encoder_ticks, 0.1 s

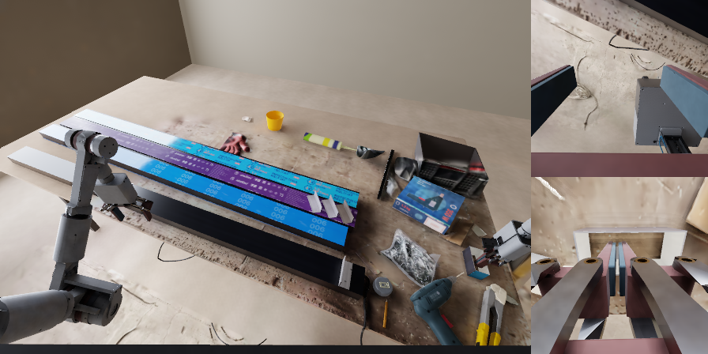R joints 120 -37 -94 -63 48 99 -87, 461 -732 42, 0 0 -100, 93 -38 0, 3. L joints -115 -85 103 -114 -12 134 -19, 533 410 192, 4 1 -100, 1 -100 -1, 78. Torso joints 644. Base. Camera 114 1 803, 71 0 -71, 0 -100 0
3413,1631,974,1335,2593,3178,1054,3,744,1078,3219,753,1914,3577,1828,78,644,0,0,2048

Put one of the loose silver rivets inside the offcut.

3412,1630,972,1335,2589,3175,1056,18,744,1078,3219,753,1914,3577,1828,78,644,0,0,2048
